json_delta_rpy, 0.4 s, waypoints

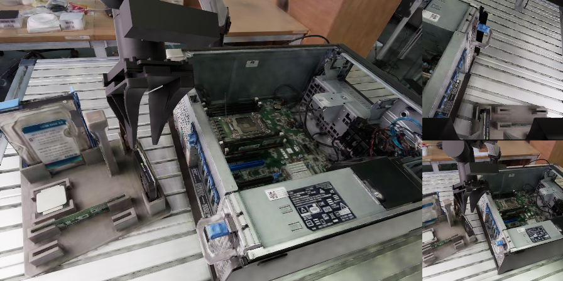R 587 -119 147, 66 21 -72, 51 -83 23, 30. Camera 816 -47 397, -68 7 -73, -1 99 11

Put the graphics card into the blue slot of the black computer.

{"arm": {"position": {"x": -5.3, "y": -0.9, "z": -33.4}, "rotation": {"roll": 1.4, "pitch": 4.1, "yaw": 0.6}}}
